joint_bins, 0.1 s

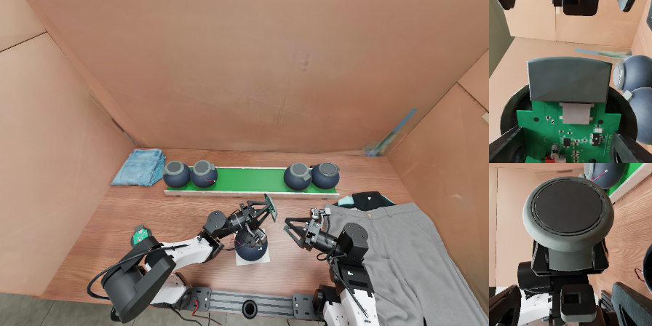R joints -6 33 20 -2 -70 71, 196 -111 257, 44 89 -9, 5 -12 -99, 65. L joints -37 82 23 68 26 85, 258 -45 249, 43 -89 13, 5 -12 -99, 56. Camera -46 13 850, 64 5 -76, 6 -100 -1

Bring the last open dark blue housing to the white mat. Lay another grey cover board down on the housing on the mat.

132 129 127 133 132 131 176 128 128 128 128 128 128 122
